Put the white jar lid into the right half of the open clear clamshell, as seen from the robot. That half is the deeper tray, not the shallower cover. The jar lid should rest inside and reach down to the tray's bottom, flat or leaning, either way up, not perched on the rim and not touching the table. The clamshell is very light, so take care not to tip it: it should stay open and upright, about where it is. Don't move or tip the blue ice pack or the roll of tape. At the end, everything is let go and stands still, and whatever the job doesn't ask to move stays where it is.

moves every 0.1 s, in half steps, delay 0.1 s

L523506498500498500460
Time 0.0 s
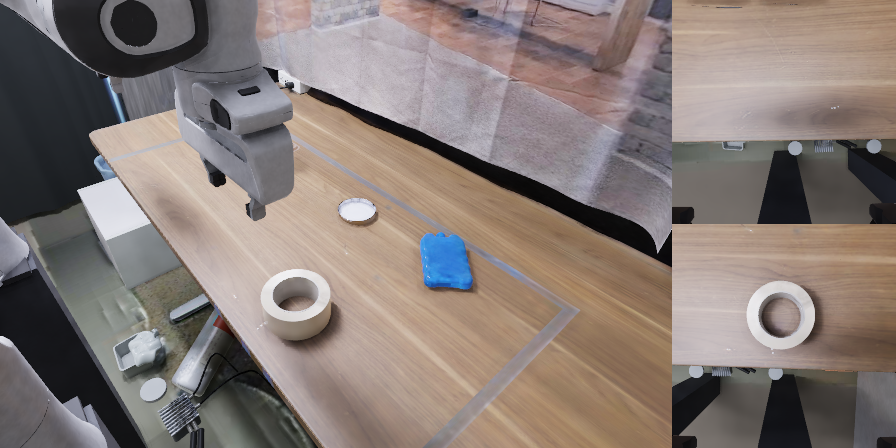C539 R469577359497600497565500424079e384488286 L392577453497600498562500422079e304488383

L545512496500496500460
L597528488500488500466
L644544482499482502488
L682560478496474502506
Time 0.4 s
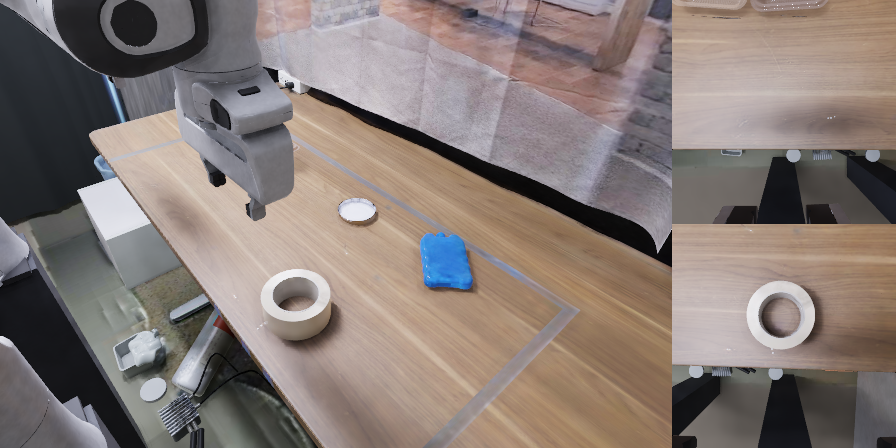C539 R469577359497600497565500424079e384488286 L400577452500600501566500425025e310486387

L701574478494470506500
L709584481492466505500
L711588484492464505500
L708590485491460504500
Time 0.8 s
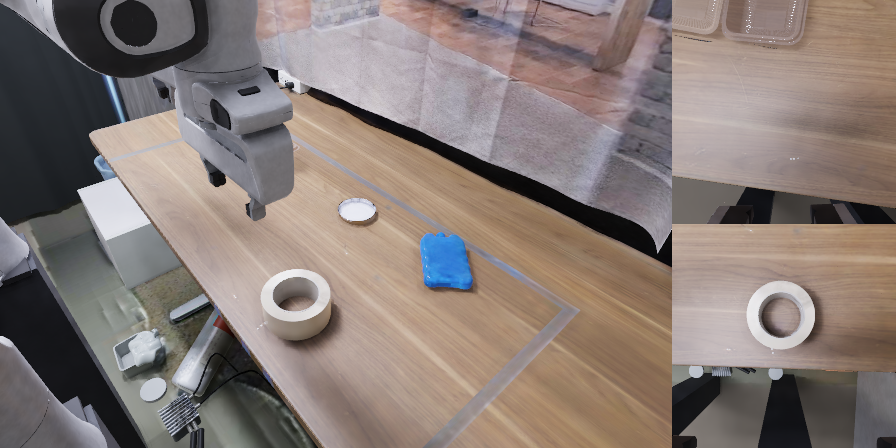C539 R469577359497600497565500424079e384488286 L428586448501600502577501436026e331483400

L704588487493458503500
L701590490498458503500
L698594490498460503500
L694600488499460502500
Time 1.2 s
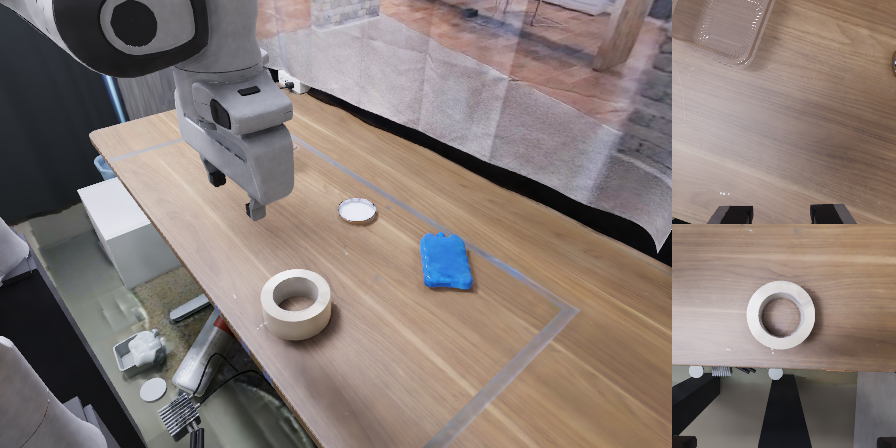C539 R469577359497600497565500424079e384488286 L456597445500600499589499454026e357488414

L694606488499462502500
L688616491501464503500
L682624492501466503500
L659622496502472504500
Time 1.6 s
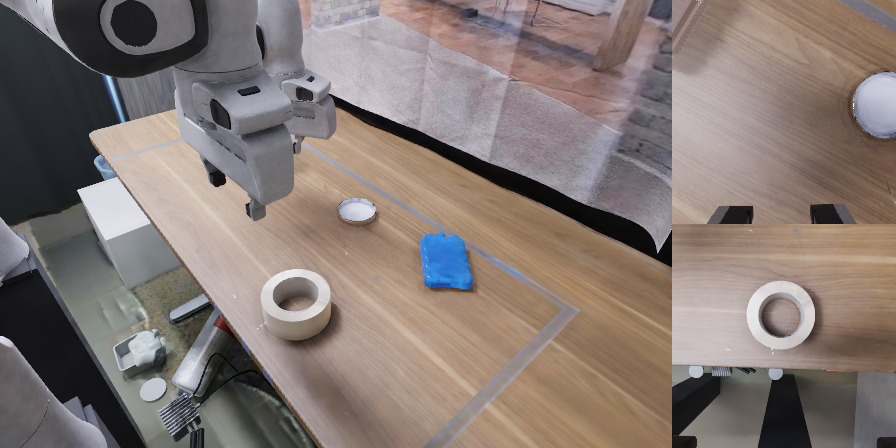C539 R469577359497600497565500424079e384488286 L482611441502600498596498471026e378501422

L638618499502478504500
L599594504504484505500
L574570507504488505500
L544540509504494505500
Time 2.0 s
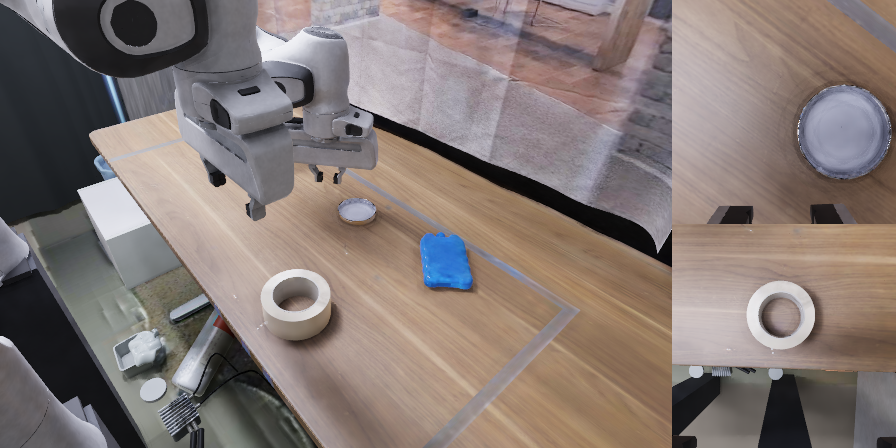C539 R469577359497600497565500424079e384488286 L498626440502600498598498480026e393517425

L522518509504496505500
L509506508504498505500
L503502507504498505500
L500502504504498505500
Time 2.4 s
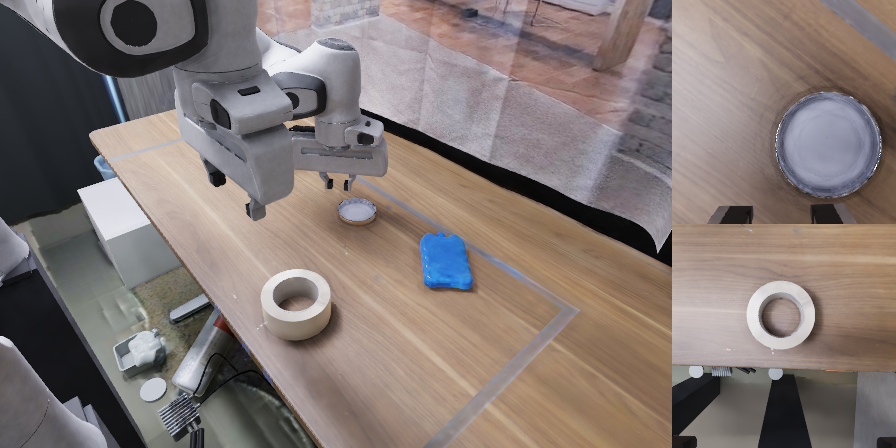C539 R469577359497600497565500424079e384488286 L501628441502600498598498481026e396522425

L499504502504498505500
L501506503
L502506501
L503506499
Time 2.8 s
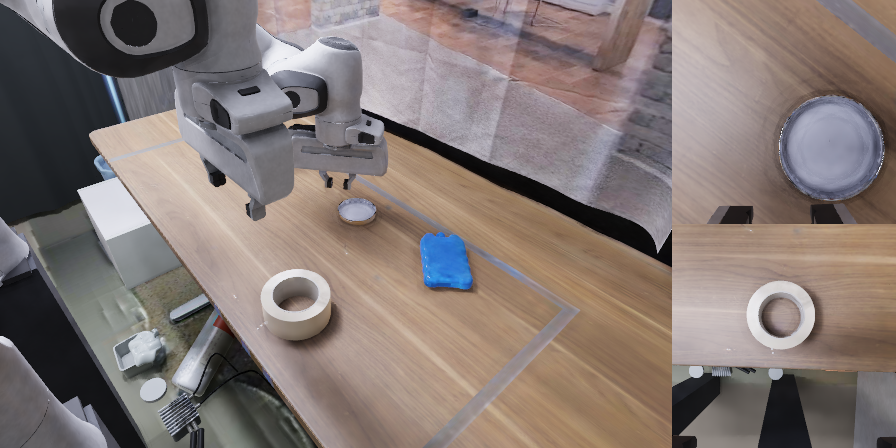C539 R469577359497600497565500424079e384488286 L501628441500600500598500482026e397522425

L503506499
hold
hold
hold
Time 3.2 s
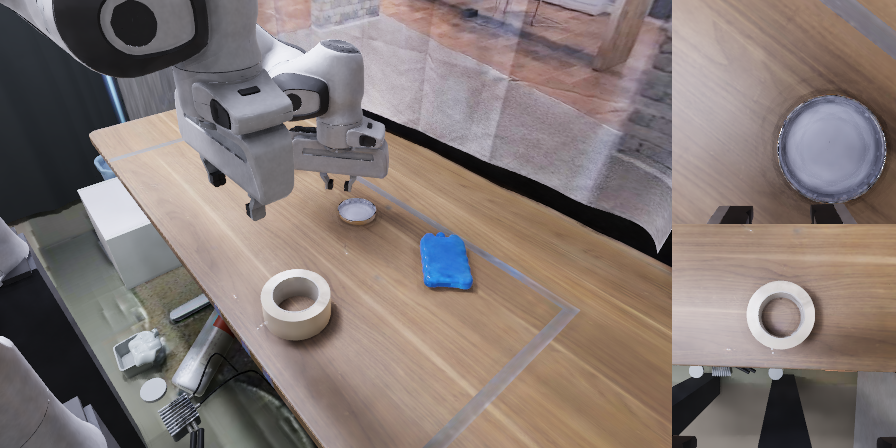C539 R469577359497600497565500424079e384488286 L501629441500600500598500482026e397523425

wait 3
L499514513
L500528526
L501560529
L505586527
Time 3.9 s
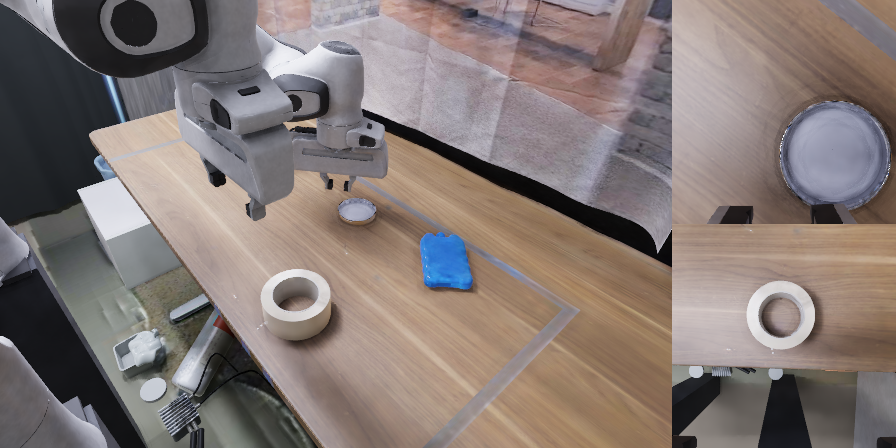C539 R469577359497600497565500424079e384488286 L501631443499600501599501483026e398525425

L508590517
L511582509498504496500
L513560506497504493500
L514540504499504494500
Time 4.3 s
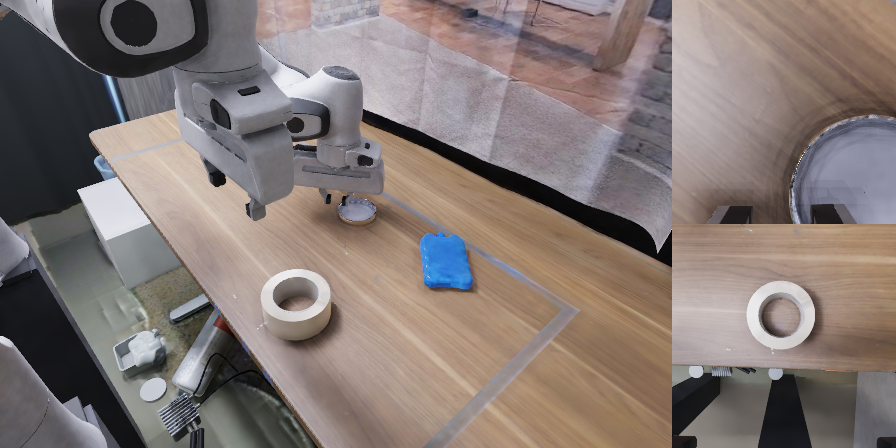C539 R469577359497600497565500424079e384488286 L500644445497600500599503484026e401531426

L511520505499504494500
L511506505499504494500
L510500504499504494500
L508498503499504494500
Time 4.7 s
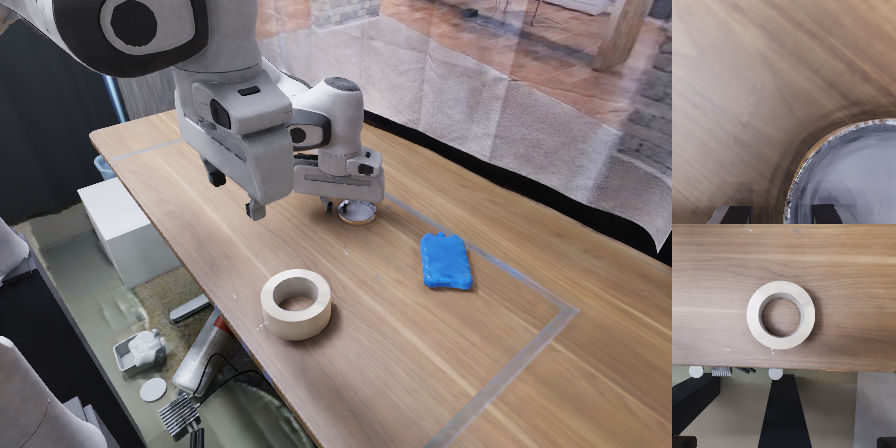C539 R469577359497600497565500424079e384488286 L501646445498600500599502484026e402534427

L505500503499506494500
L505502503499506494500
L503502502499504494500
hold
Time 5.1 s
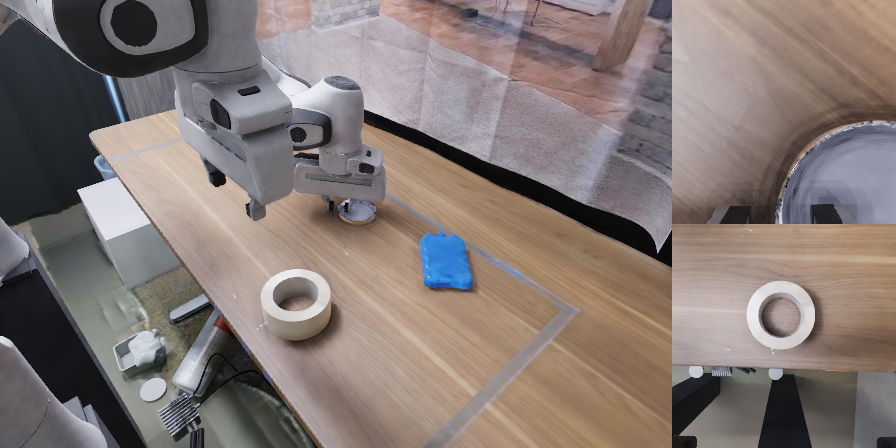C539 R469577359497600497565500424079e384488286 L502646445499600500598501482026e402534427

hold
L494502501
L496500500
L494498498
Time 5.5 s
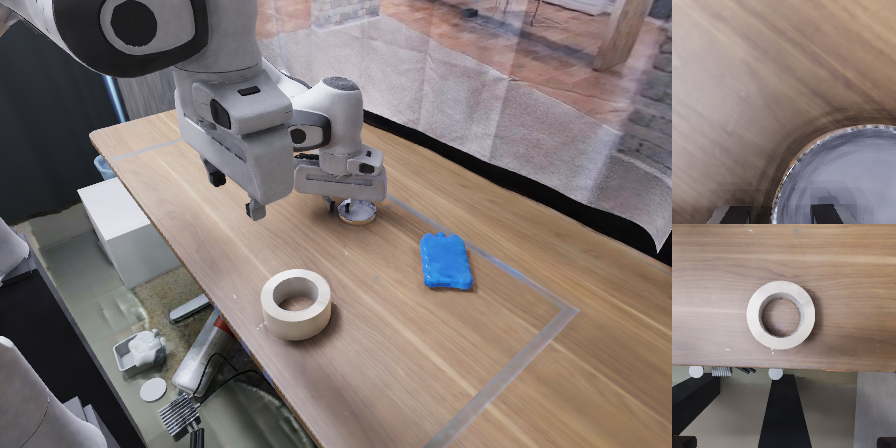C539 R469577359497600497565500424079e384488286 L502647446500600500598500481026e402534427

L495498497
L496498495
L496498495
L498496496
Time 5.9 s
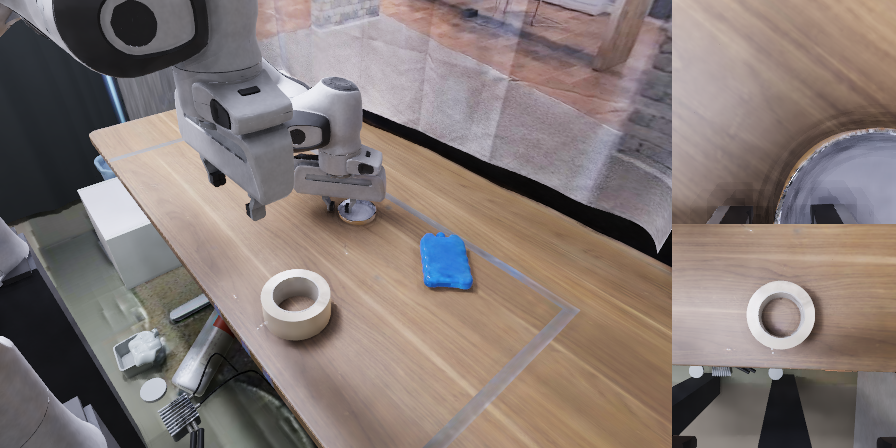C539 R469577359497600497565500424079e384488286 L502647446501600500598500481026e402534427

L498494496
L498494496
L499494497499500502474
L498494499499500502474
L498496499499500502487
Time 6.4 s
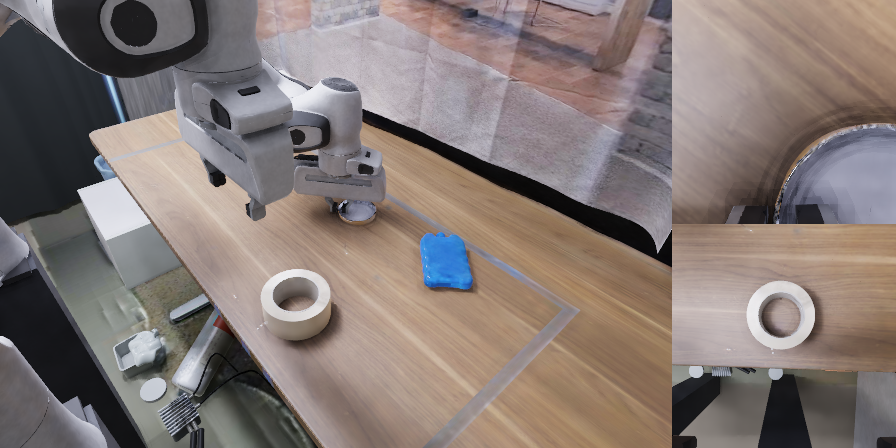C539 R469577359497600497565500424079e384488286 L502647445501600500598499481004e402534427

hold
hold
hold
L497476501
L497452501
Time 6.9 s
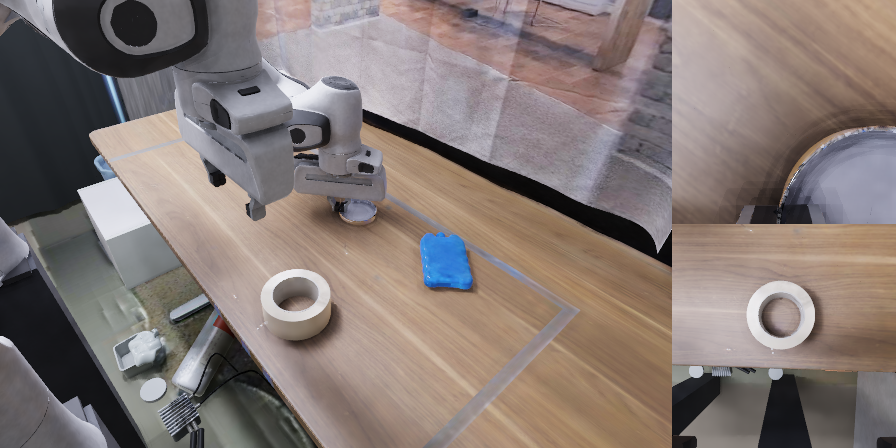C539 R469577359497600497565500424079e384488286 L502646445501600499598499481004e401533427

L481406514
L466370528
L425366562
L390378589
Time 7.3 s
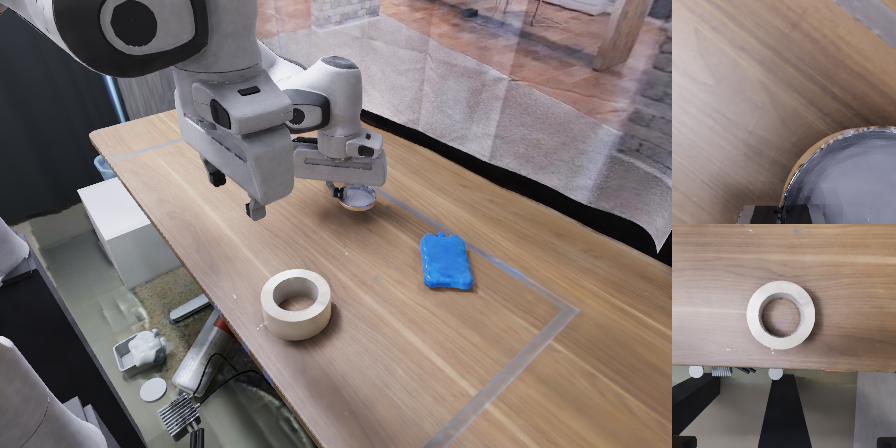C539 R469577359497600497565500424079e384488286 L500632449501600499598499481004e396524428

L358414609502498501496
L341444617
L340470619
L345486617501496498496
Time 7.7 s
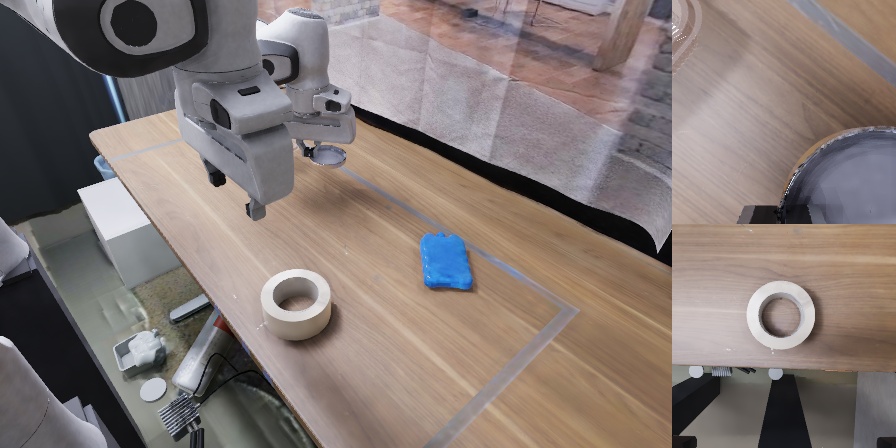C539 R469577359497600497565500424079e384488286 L479620467498600499598501481004e384510432

L354496616
L359500614
L378504603
L395506592
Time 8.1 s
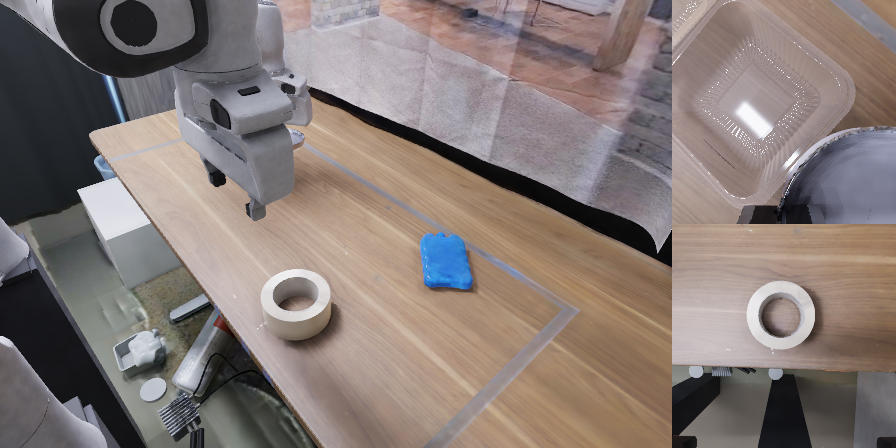C539 R469577359497600497565500424079e384488286 L455620485498600498598502482004e374503436

L428506568
L453504548
L483500527
L501498513
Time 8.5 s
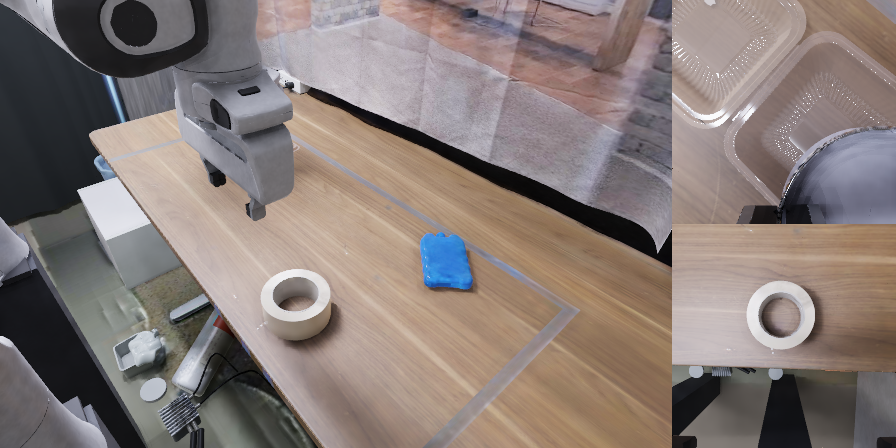C539 R469577359497600497565500424079e384488286 L444622494498600498598502483004e369501438

L512496507
L513494506
L513494506
L513494506
L511496505
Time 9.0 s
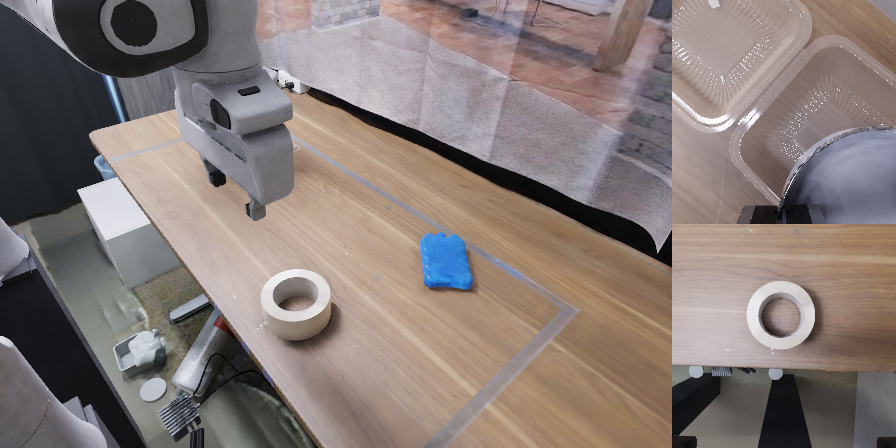C539 R469577359497600497565500424079e384488286 L444622494499600499598501483004e369500438

L507498504
L505498503
L502500504
hold
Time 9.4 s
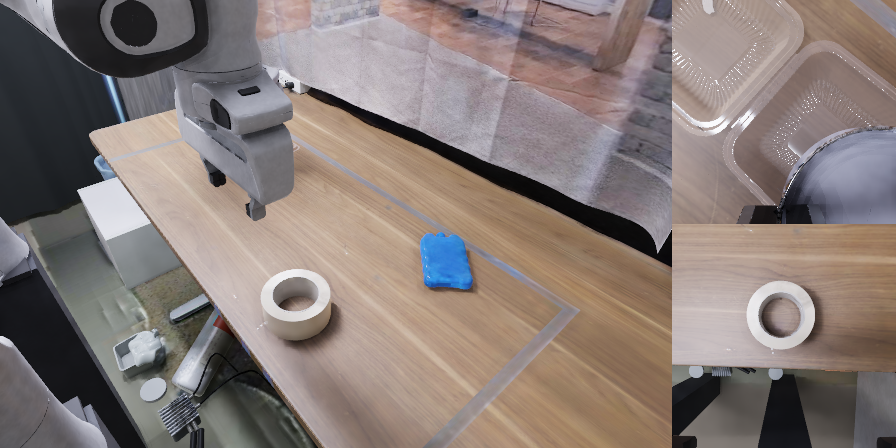C539 R469577359497600497565500424079e384488286 L445621494500600500598500483004e369500438

hold
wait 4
L504522512
L509542523
L510578525500498500496
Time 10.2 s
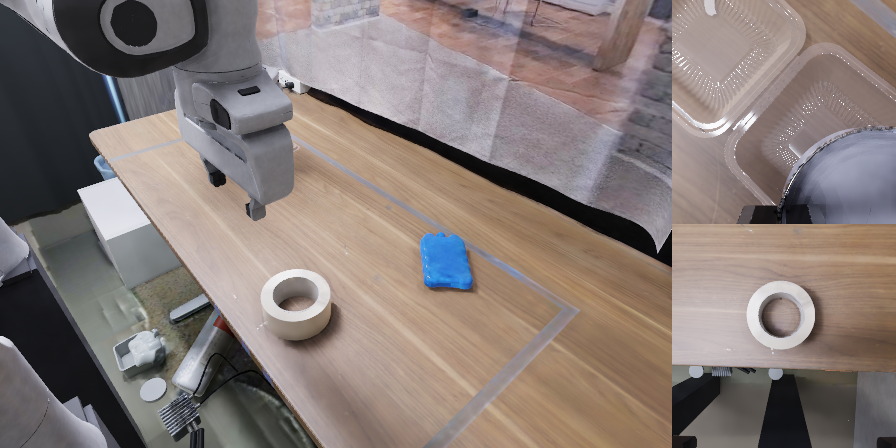C539 R469577359497600497565500424079e384488286 L445622495500600500599500483004e370502439

L511610524
L514616519
L515608514
L516584512
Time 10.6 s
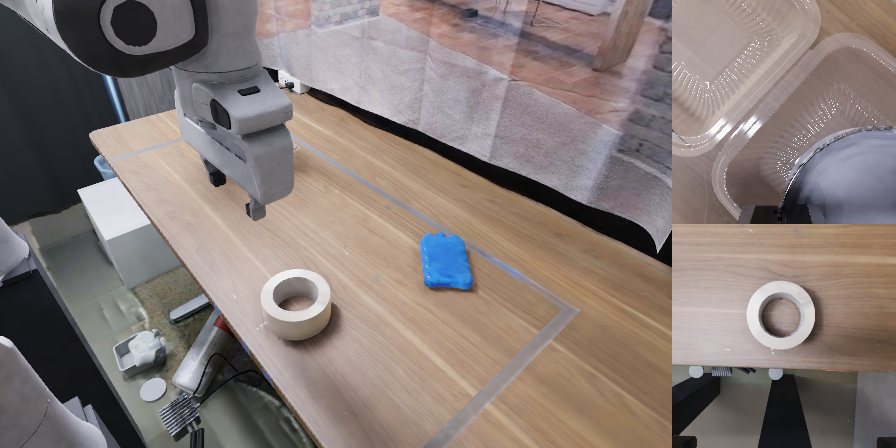C539 R469577359497600497565500424079e384488286 L444635497500600500599500484004e373507442

L514560511
L514536511
L512520510
L511512509
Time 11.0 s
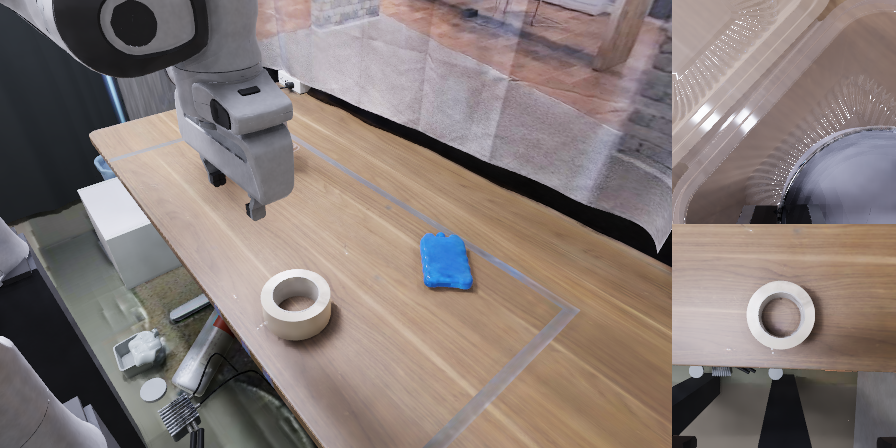C539 R469577359497600497565500424079e384488286 L445641497500600499599500484004e377511445

L509512508
L507512507
L506514506
L504512505
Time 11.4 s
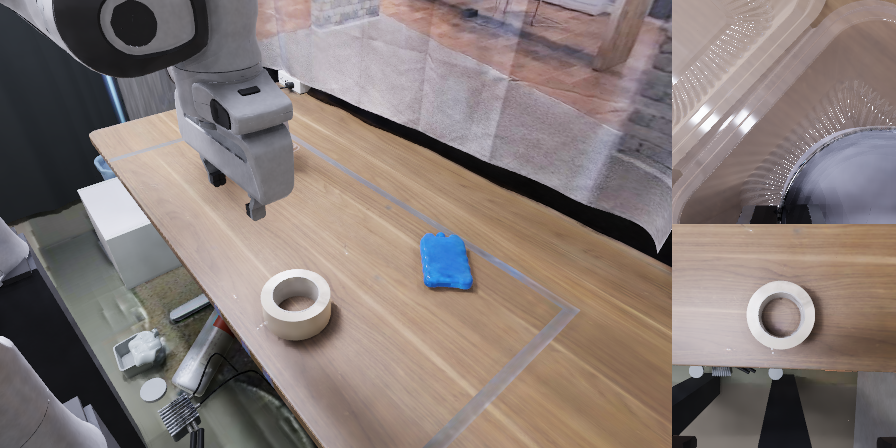C539 R469577359497600497565500424079e384488286 L446641498500600500599500484004e377512445

L502510504
L501504503
hold
hold
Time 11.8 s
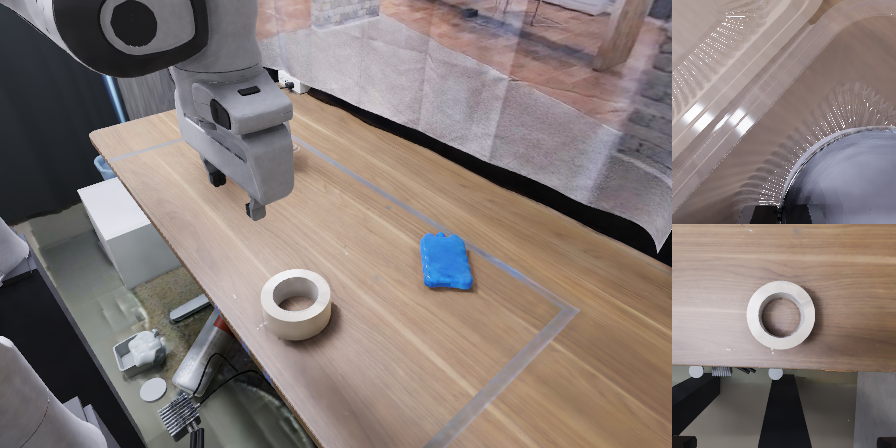C539 R469577359497600497565500424079e384488286 L446643498500600499599500484004e378513446

L498496499
L498496499
L497496498
L497496498
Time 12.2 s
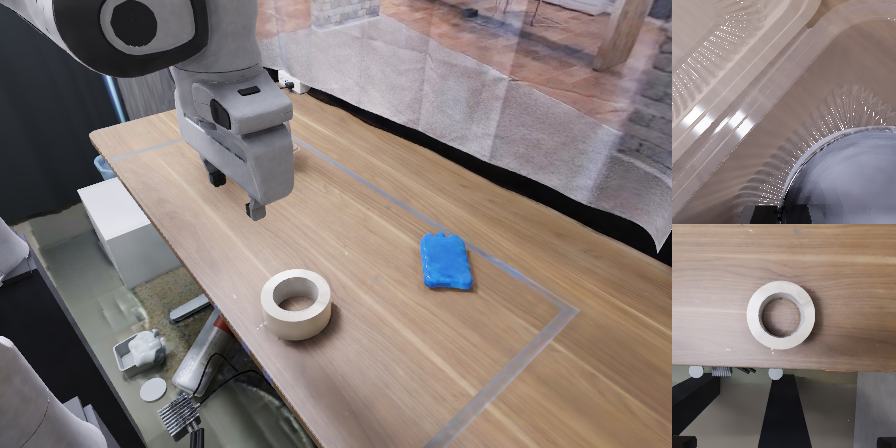C539 R469577359497600497565500424079e384488286 L446643498500600500599500483004e378513446

L497496498
L497496498
L497496498
L499496497500498500514
L504496498500498500514
L504484498500498500513
L504472498
L503446495
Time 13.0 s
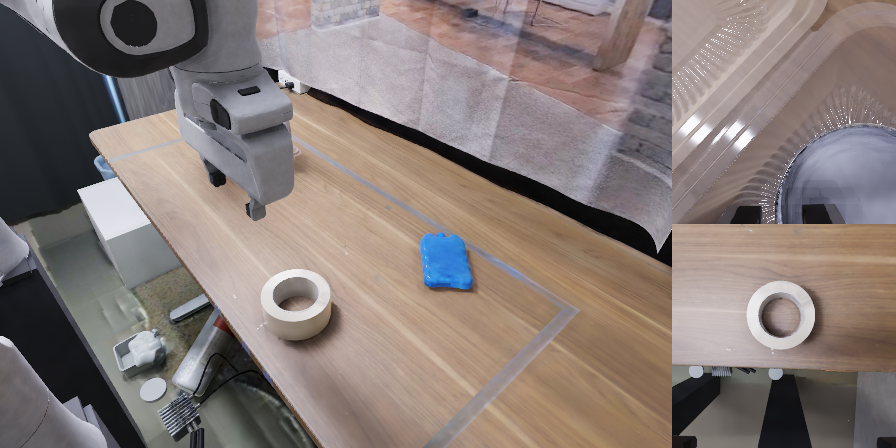C539 R469577359497600497565500424079e384488286 L447642498500600500599500483018e377512445

L500426493
L496398483
L492378476
L487378464
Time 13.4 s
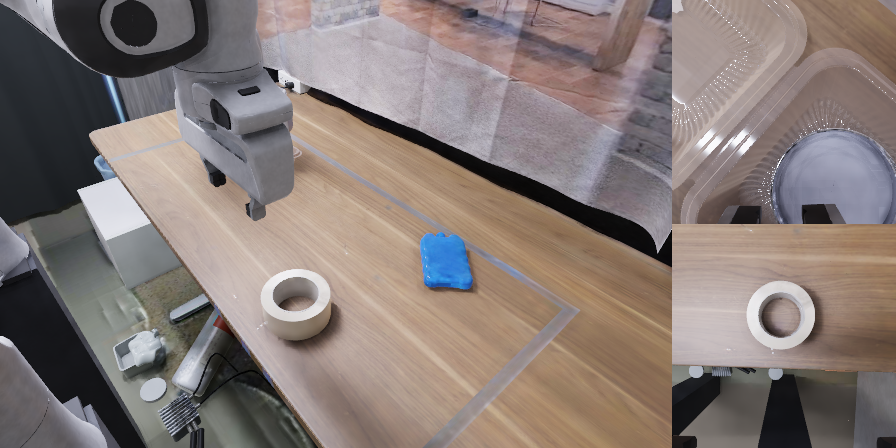C539 R469577359497600497565500424079e384488286 L448630499500600501599500483018e374507442

L483386452
L481416448
L481442448
L483472459
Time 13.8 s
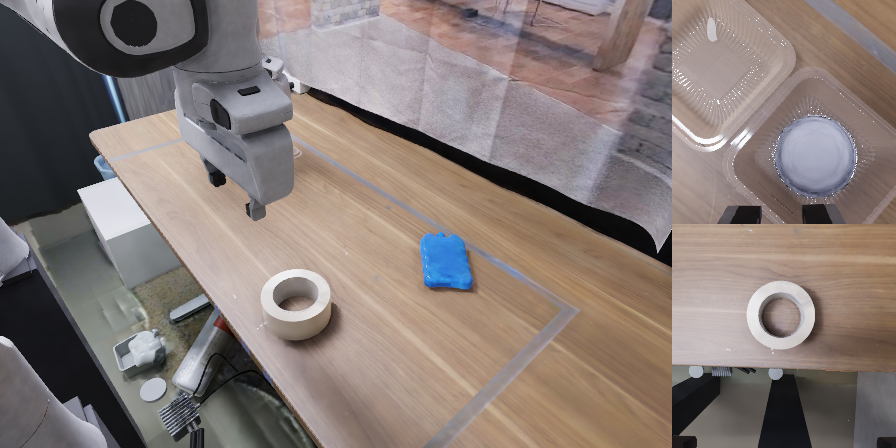C539 R469577359497600497565500424079e384488286 L448614496500600502599501483018e369499436

L486492470494498501500
L491502477494498501500
L493506481493498500500
L494504484496498500500
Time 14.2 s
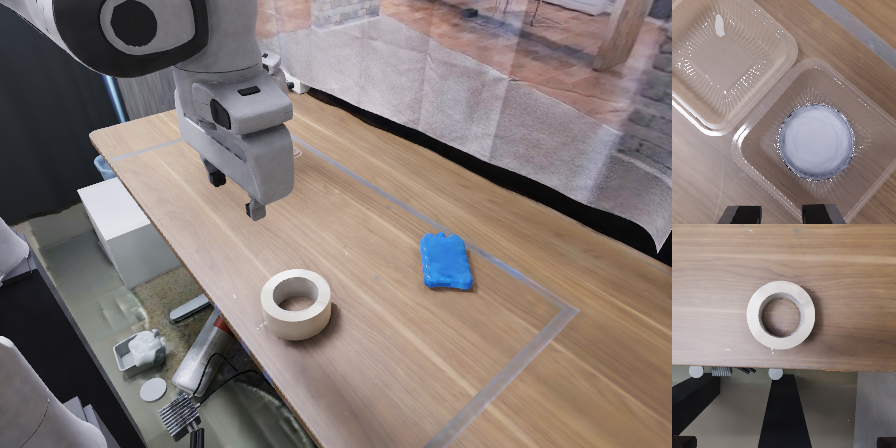C539 R469577359497600497565500424079e384488286 L447613494499600502599501483018e367497434

L495504485
L497502486
L499498487
L498496492
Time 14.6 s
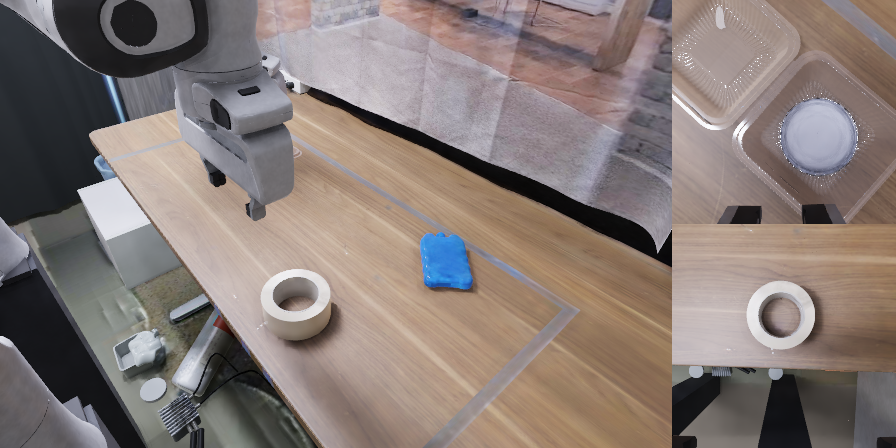C539 R469577359497600497565500424079e384488286 L446614492499600501599501484018e367497434

L498494496
L497496501
hold
hold
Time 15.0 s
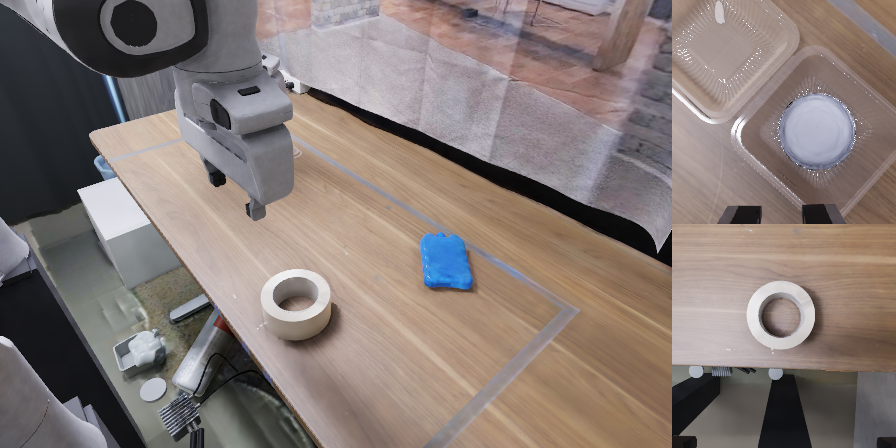C539 R469577359497600497565500424079e384488286 L446613492500600500599501484018e366497434

hold
hold
hold
hold
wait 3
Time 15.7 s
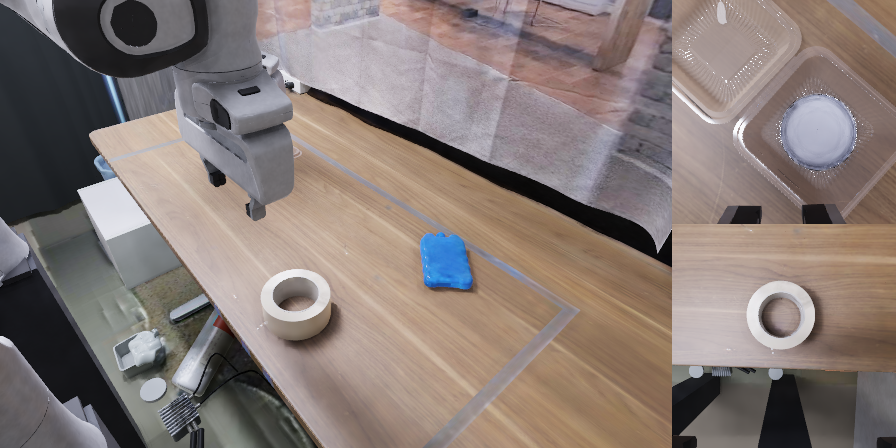C539 R469577359497600497565500424079e384488286 L446613492499600500599501484018e366497434

hold
hold
hold
hold
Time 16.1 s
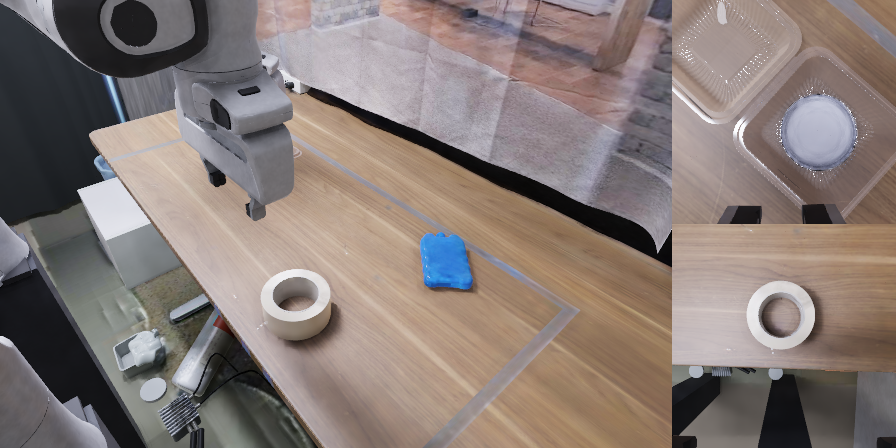C539 R469577359497600497565500424079e384488286 L446613492499600500599501484018e366497434

hold
hold
hold
hold
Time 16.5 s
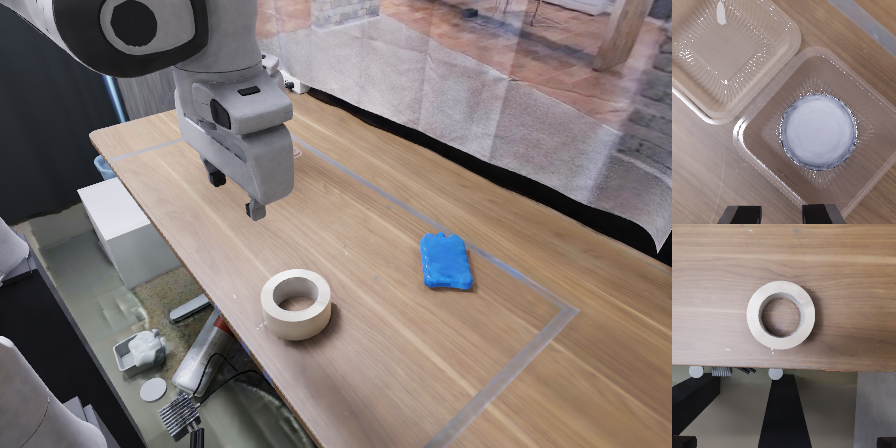C539 R469577359497600497565500424079e384488286 L446613492499600500599501484018e366497434

hold
hold
hold
hold
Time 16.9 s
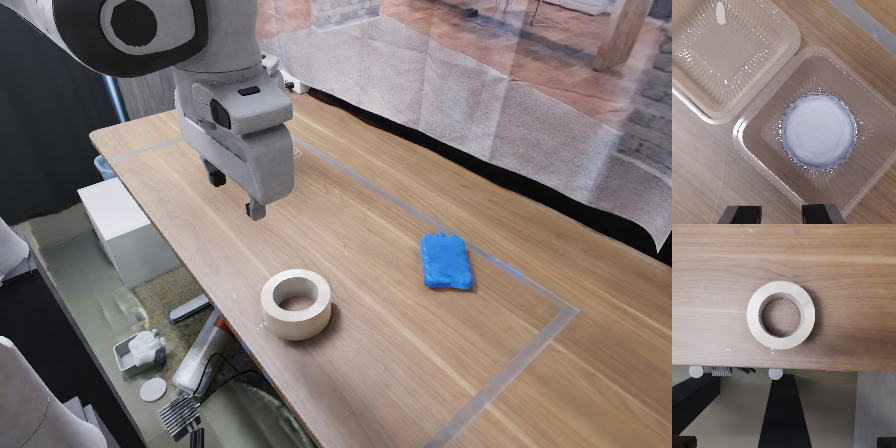C539 R469577359497600497565500424079e384488286 L446613492500600500599501484018e366497434

done
